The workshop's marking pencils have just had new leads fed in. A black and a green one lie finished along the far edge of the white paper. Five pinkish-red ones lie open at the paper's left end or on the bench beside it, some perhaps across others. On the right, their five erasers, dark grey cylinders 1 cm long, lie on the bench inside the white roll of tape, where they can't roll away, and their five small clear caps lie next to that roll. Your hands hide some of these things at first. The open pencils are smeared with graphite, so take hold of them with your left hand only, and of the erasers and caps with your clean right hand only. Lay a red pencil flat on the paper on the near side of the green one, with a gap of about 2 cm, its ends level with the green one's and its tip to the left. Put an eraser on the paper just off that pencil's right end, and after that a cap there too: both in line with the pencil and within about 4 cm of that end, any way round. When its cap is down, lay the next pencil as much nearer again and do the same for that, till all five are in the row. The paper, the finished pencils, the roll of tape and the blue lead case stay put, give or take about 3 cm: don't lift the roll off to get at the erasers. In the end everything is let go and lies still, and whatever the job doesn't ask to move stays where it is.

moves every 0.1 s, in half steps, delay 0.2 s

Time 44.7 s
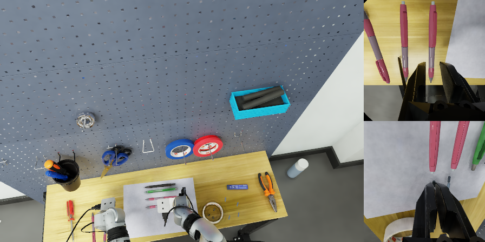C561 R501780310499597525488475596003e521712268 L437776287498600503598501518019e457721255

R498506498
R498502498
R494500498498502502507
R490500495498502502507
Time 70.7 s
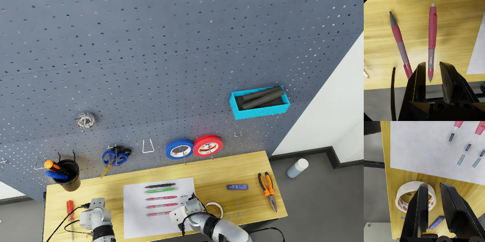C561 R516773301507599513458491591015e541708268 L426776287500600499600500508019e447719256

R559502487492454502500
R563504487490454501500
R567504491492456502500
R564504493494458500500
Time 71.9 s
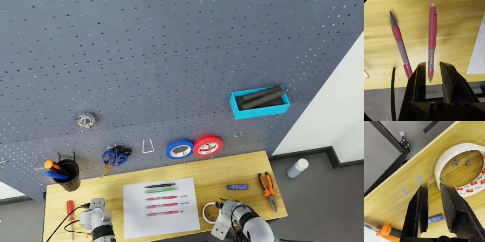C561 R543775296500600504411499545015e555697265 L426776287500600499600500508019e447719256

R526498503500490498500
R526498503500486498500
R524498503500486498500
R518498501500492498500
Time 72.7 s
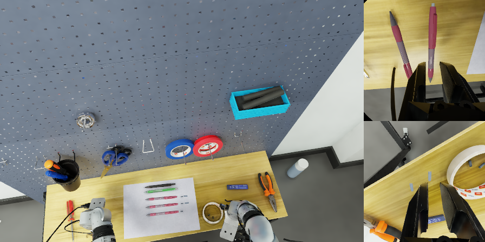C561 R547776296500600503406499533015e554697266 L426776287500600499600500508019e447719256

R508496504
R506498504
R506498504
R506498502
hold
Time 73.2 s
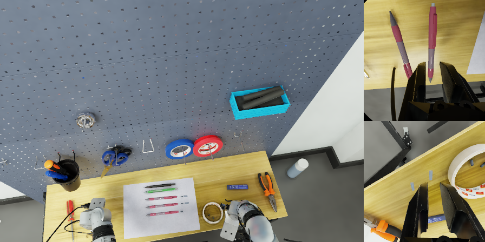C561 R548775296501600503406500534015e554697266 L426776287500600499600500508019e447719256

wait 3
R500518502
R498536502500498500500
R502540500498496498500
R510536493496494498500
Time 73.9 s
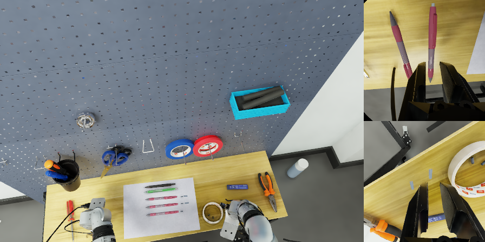C561 R547778297499600505406498533015e553698267 L426776287500600499600500508019e447719256

R510526493
R510520493
R508514490
R507510488
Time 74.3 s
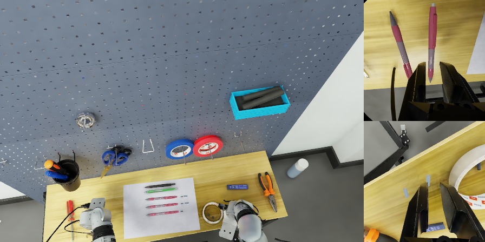C561 R547782298499600504405498531015e548702268 L426776287500600499600500508019e447719256

R503508490
R500506492
R504504492498500498489
R502504492498500498489
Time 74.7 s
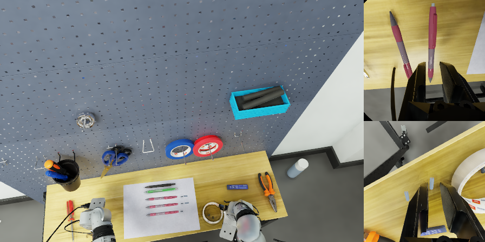C561 R547783297499600504405498531015e547703268 L426776287500600499600500508019e447719256

R500504494
R502504494
R502492494
R502480496
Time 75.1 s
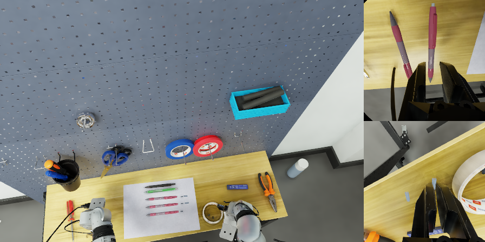C561 R548783297500600504405499531004e548702268 L426776287500600499600500508019e447719256

R496466496500500502507
R490456503
R476456509504510504500
R467460510504520506500
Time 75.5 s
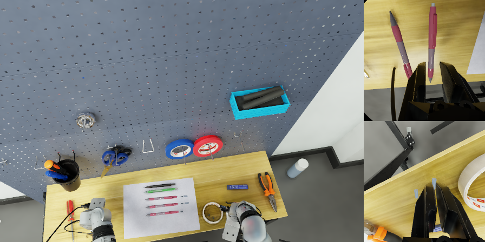C561 R550780295503600502405502531004e551700267 L426776287500600499600500508019e447719256

R449474513506532508500
R437486515508540508500
R427494516508546506500
R423494518508548508500
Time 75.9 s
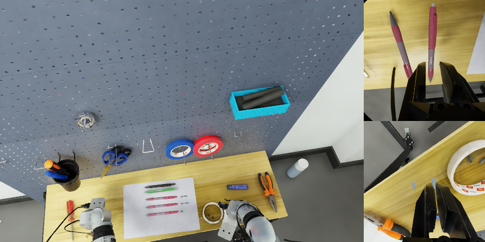C561 R546774296503600504410501543004e555696265 L426776287500600499600500508019e447719256

R425494518508548508500
R429494518508548508500
R427496518508548508500
R429498518508550508500
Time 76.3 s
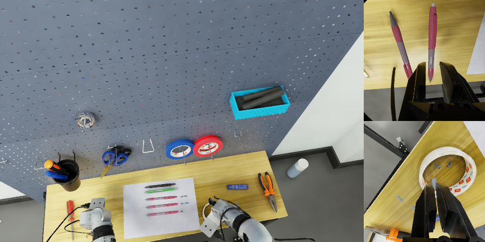C561 R533775298502600507426496567004e552701265 L426776287500600499600500508019e447719256

R431498519508550508500
R433498517508550508500
R437500517508546508500
R447500515506542506500
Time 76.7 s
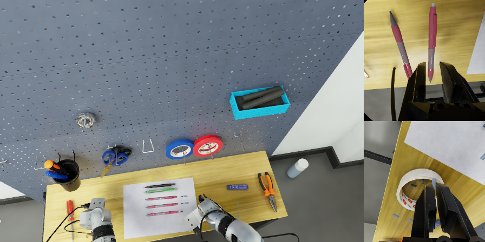C561 R522776300501599510445492583004e546706266 L426776287500600499600500508019e447719256

R461500514506534504500
R467500512504530506500
R469498512504524506500
R471498511504522506500
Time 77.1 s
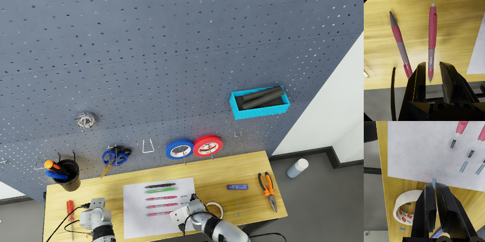C561 R513777301501599513465488593004e539710267 L426776287500600499600500508019e447719256

R476496509504518506500
R475496511504516506500
R480494509504512506500
R478496509504514506500
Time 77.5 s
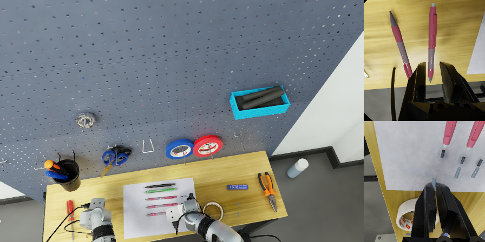C561 R509778302502599514476487596004e534712267 L426776287500600499600500508019e447719256

R476494509506518508500
R478496507504516506500
R486494505502510506500
R490494503
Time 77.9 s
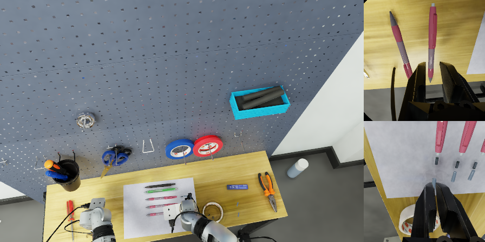C561 R507779302501599515485485598004e531713267 L426776287500600499600500508019e447719256

R488494505
R488494503
R488494503
R488494503
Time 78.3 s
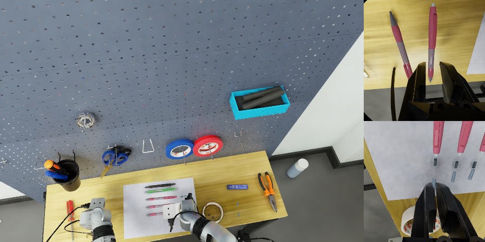C561 R507779303501599515488485598004e531713267 L426776287500600499600500508019e447719256

R492496502
R494496502
R496498502
hold
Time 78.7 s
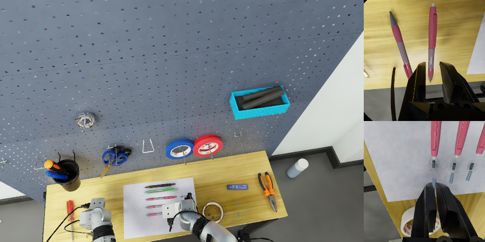C561 R506778303500599516489484598004e531713267 L426776287500600499600500508019e447719256

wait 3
R500508500 L500512500
R498516500 L500524500
R498520500 L502532500
R500520498 L506532502
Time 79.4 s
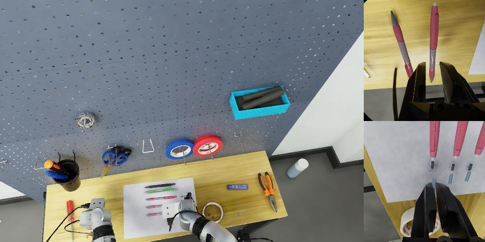C561 R505779303500599516489484598004e530713267 L425777286499600499600502507019e447719256

R504514498 L506524502
R502512498 L506518502
R502508496 L506510502
R504506496 L504506504
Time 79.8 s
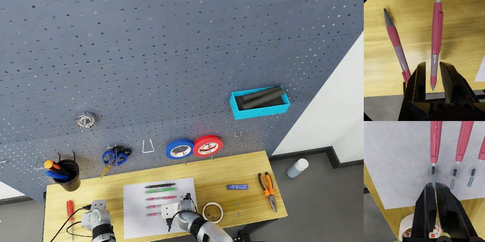C561 R505781303500599516489484598004e528713266 L425782286499600499600501507019e447718257

R500502496500498498514 L502502504
R502502496500500498510 L504500504
R500502496 L504498504
R500504494 L504500504
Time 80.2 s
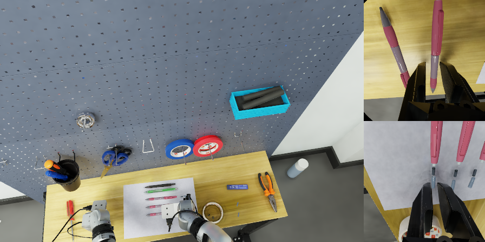C561 R505782303500599516489484598012e527714266 L426783286499600499600501507019e447718258

R500504494 L502500504
R502502496
L502500500500500500481
L500500500500500502481
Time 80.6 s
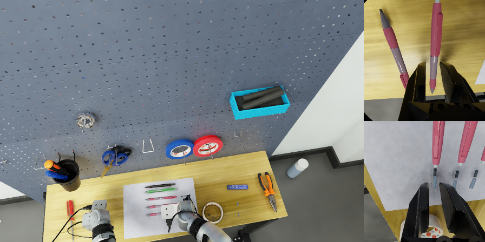C561 R505782303500599516489484598014e528714266 L426783286500600499600500507019e447718258

R502492498 L500500500500500500492
R502482498 L500500498498500500492
R504468496498490500500 L500490498498500500492
R504460496498482498500 L500480500
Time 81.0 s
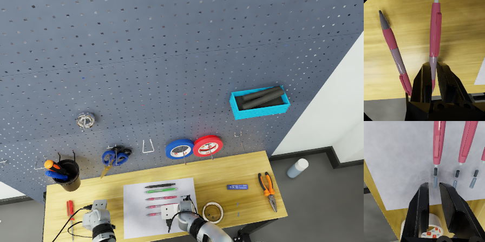C561 R505781303500599516489484598014e528713266 L426783287500600499600500508009e447718258

R508462496498470496500 L496464502
R508468498498464496500 L498458500
R516480499498460496500 L504456500500510504492
R514486497496458496500 L508458502500520504492
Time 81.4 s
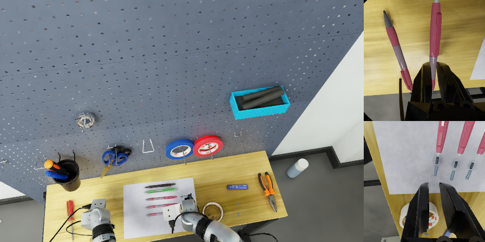C561 R508775302500599514476486596014e535711267 L427779287501600499600499508009e447719256

R516492497496458496500 L528464505502534506492
R516492499498458496500 L544470506502542506492
R520494499498460496500 L556476509502544506492
R520494499498460498500 L562478509502546504492
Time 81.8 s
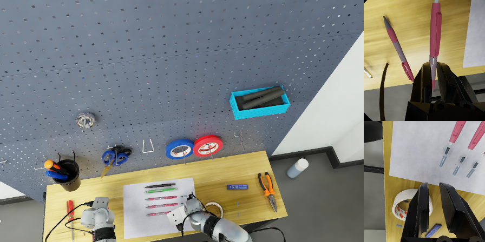C561 R511774300500599512456490589014e540708268 L429773287499600499600500495009e446720253

R520494501498460498500 L562484507502546504492
R518494501498458498500 L560486507502546504492
R518496501498458498500 L562490507502544504492
R524498501496460496500 L564494503500544502492
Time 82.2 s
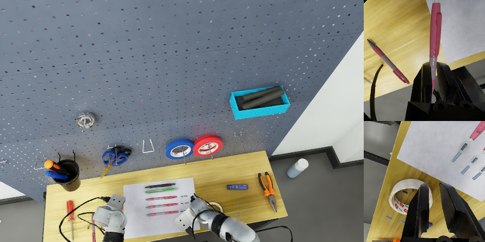C561 R516774299500600509433493574014e544704269 L441769289497600501593503464009e448722251

R526498501496462496500 L570498506500546500492
R526498501498462498500 L566498505500546500492
R528498501498462498500 L566502505502544500492
R528498501498460498500 L564504507502544502492
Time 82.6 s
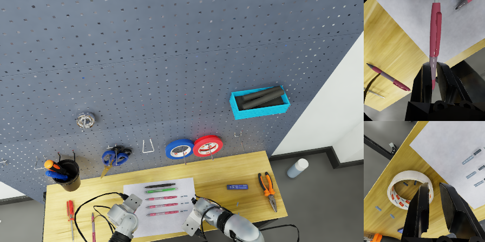C561 R519774298500600506419496558014e546702269 L450768290495600502582505443009e448722251

R528498501498460498500 L564508507502544502492
R530500502498462496500 L560510507502546502492
R530500502496462496500 L560514507502546502492e517496511
R530500502496462496500 L562516507502544500492e517494513
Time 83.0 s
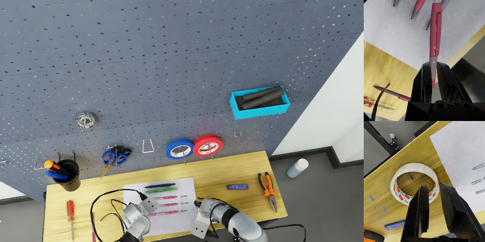C561 R524774297499600504406498534014e548699270 L463770291496600504561506421009e452722252

R532500502498464498500 L562520503500542500492
R530502502498470498500 L554522501500536500492
R524500503498476498500 L544516502502530500492
R522500505500480498500 L534514504502526500492
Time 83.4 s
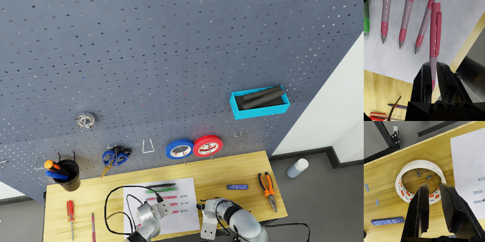C561 R527775296499600501401498514014e547697271 L471772293496600506542507409009e455721254

R516500503500482498500 L528512503502522498492
R514498505500484498500 L526510503500520498492
R514496507500488498500 L524508503500516498492
R512498507500490498500 L524506501500514498492
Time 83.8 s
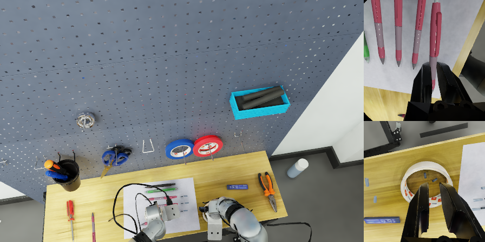C561 R530775296499600500400499500014e547697272 L477775293496600507527508404009e458721254

R510498507500492498500 L518504501500510498492
R510498508502490498500 L518504501500514498492
R512496509502486498500 L520506501502518498492
R510496508502488498500 L520504501500516498492
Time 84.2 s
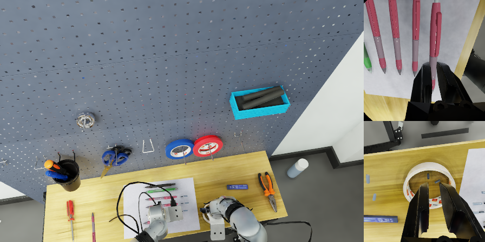C561 R531776295499600499400499493014e547696272 L479776294497600508519508402009e459721255

R510496508500494498500 L514502501500510498492e500496508
R508498508 L510500499
R506496508 L508500496
R505496510 L508498498
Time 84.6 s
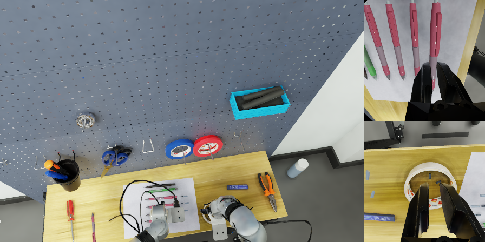C561 R532776295499600498401499487014e546696273 L481777294497600508511509401009e460720255

R506496508 L506498500
R506496508 L504498502
R502498504
R502498504
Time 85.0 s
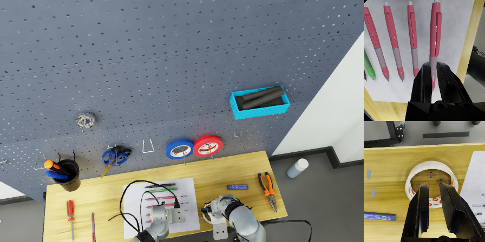C561 R532776296500600498401499487014e546696273 L481777294498600508511508401009e459720256

hold
hold
hold
hold
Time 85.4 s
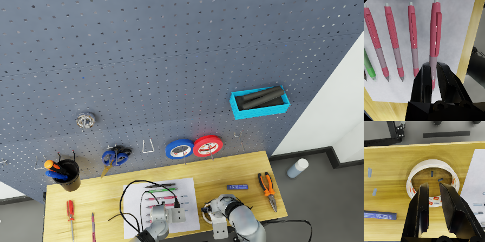C561 R533775296500600499401500487014e545697273 L482777294499600508511508401009e460720256

R500518500 L500512498
R498538500502498500500 L500522500
R502544500 L498526498
R506538500 L496526496
R510526499 L496520498
R510520495 L498516496
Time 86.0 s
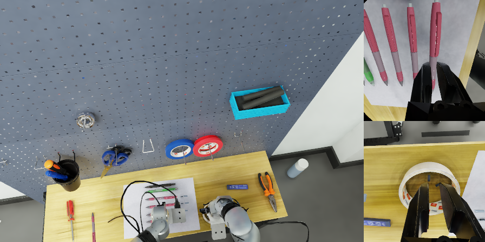C561 R531780297499600499401499486014e542699273 L482779294499600509511509401009e461720256

R506512492 L498510498
R502510492 L498506498
R502508492
R502506492
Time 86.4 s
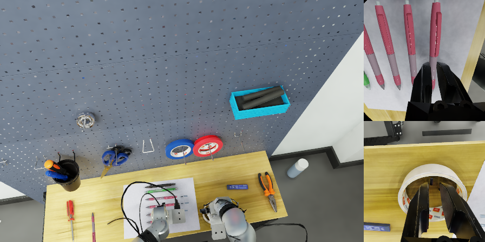C561 R532783297499600500401499487014e540702273 L482782294499600509511509401009e462720256

R502506494498498500490 L498502500500498500514
R502506492498498500490 L498502500500498500512
R504504494 L500502498500500500508
R502504494
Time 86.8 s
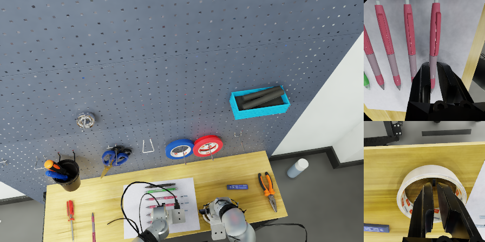C561 R532783297499600500401499486003e540702272 L481782294499600509512509401019e462720256

R504492496 L500492498
R504482498 L500482498
R498466498 L494468496500508502500
R492452504 L484462497500518504500
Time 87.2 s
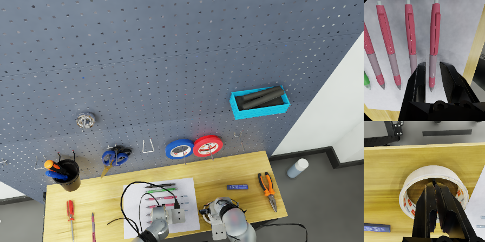C561 R533783297500600500401500486003e541701272 L482781294499600509511509401019e461720255

R484454501500510504500 L466464496502528504500
R478460499502520504500 L454472494500536504500
R466476500504532506500 L446482491500542502500
R460486504506542508500 L446490491500542502500
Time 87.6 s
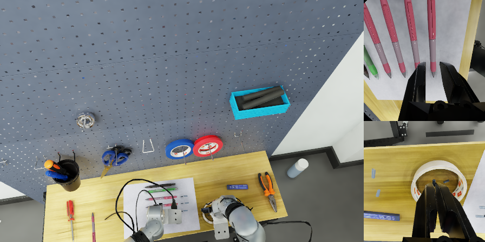C561 R534776296502600500401502489003e546697272 L477776294498600508501508400019e454720255

R456494502504546508500 L448494489498542500500
R458494504506548506500 L446496493498542500500
R458494506506550506500 L444496493498540500500
R454494504506550508500 L444498493498540498500
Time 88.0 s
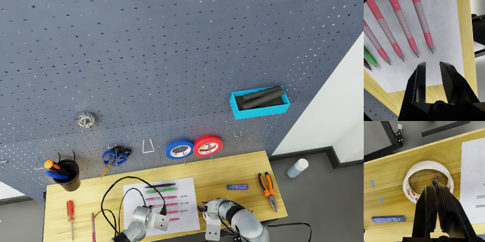C561 R529774296501600502401501512003e548697271 L465774292497600509476508403019e442718253

R454494506506548508500 L442498495500538498500e446466495
R456496506506548508500 L442498495500538498500e450462495
R456496506505548510500 L442500493498538500500
R458496504505548510500 L442502493498540500500
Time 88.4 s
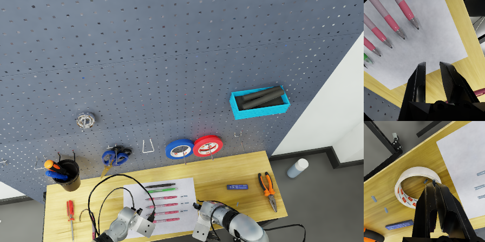C561 R523775295501600504408499540003e548700269 L454774292498600509453507412019e432713252

R458496506505548510500 L434502495498538502500
R458498506506548508500 L432502493498538502500
R458498506506548508500 L432502493498536502500
R460498504506550508500 L428504494498538504500
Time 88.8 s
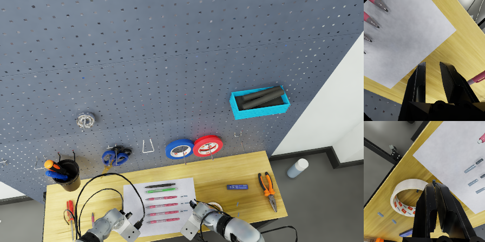C561 R517776295499600507423495563003e546704268 L444774290499600509433506426019e425707251

R462498504505550510500 L426504494498538504500
R462500504505548510500 L422504492498536504500
R464500504505546510500 L423504488498534506500
R468500504504540508500 L428504488498528506500
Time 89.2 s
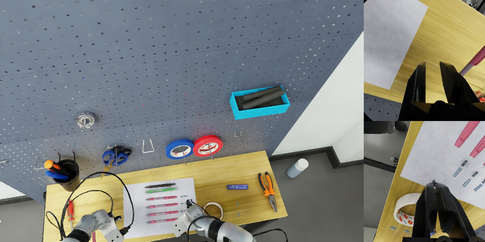C561 R511777295498599510444490582003e542709266 L434775290501600508417506444019e423703252

R478500507504534508500 L438504491498522506500
R480500507504528506500 L444502493500518506500
R482500505504526506500 L450500493500516506500
R482498505504522506500 L458500494500514506500
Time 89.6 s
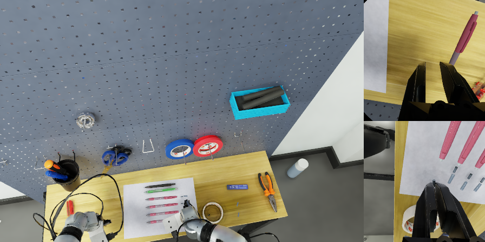C561 R506778295498599513464487592003e537712265 L425776289502600508408505461019e422700254

R486498503502518506500 L458500496500510506500
R486498503502516506500 L462498496500508506500
R486498501502512506500 L468498496500504506500
R486498501502514506500 L470498496500508504500
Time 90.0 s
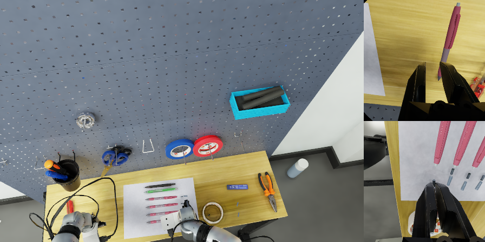C561 R504778295498599514476486596003e535714264 L421776288502600508404504471019e423699255

R484498501504518508500 L466498496500512506500
R486498503504516506500 L468498496500510506500
R488498503502510506500 L476498497
R492496504 L480496499
